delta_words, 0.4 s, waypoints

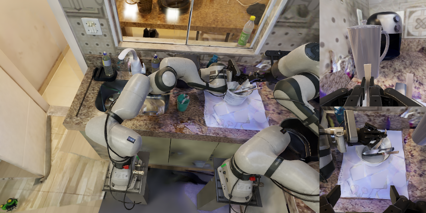R 499 677 617, 4 89 45, 100 0 -9, 89. L 580 870 851, 97 18 14, 13 5 -99, 11. Camera 1241, -1 82 57, 100 1 0

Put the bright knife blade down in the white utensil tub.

R open 1 L right 2 down 20 away 10 tipnear 1 ccw 2 tipright 1 close 11
